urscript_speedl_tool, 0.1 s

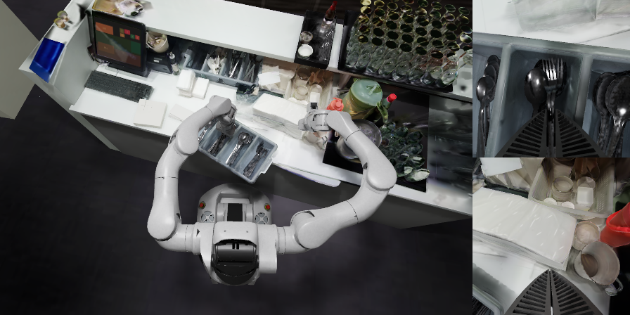R 368 1180 651, 1 91 42, 100 1 -3, 0. L -40 1303 653, -3 99 15, 90 9 -42, 9. Camera 1393, 1 93 36, 100 -1 0

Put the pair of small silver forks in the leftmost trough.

speedl(in_tool([0.000, 0.000, 0.000, 0.00, 0.00, 0.00]), a=5) # right
rq_move(255) # right
speedl(in_tool([0.011, -0.010, -0.097, 0.00, 0.00, 0.00]), a=5) # left
rq_move(248) # left
